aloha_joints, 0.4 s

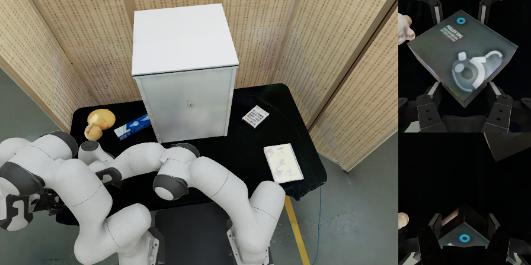R joints 54 63 16 -68 10 143 68, 299 511 32, -19 38 -91, -87 -49 -2, 56. L joints 27 33 42 -127 -53 112 124, 238 613 39, 27 -51 -82, -88 -47 0, 56. Camera -158 -39 1191, 52 -4 -85, -11 -99 -2
[0.463, 0.577, 0.737, -2.217, -0.919, 1.948, 2.165, 0.66, 0.947, 1.091, 0.284, -1.190, 0.175, 2.502, 1.190, 0.66]

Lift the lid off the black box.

[0.480, 0.611, 0.698, -2.217, -0.962, 1.947, 2.186, 0.66, 0.956, 1.139, 0.306, -1.128, 0.189, 2.510, 1.180, 0.66]
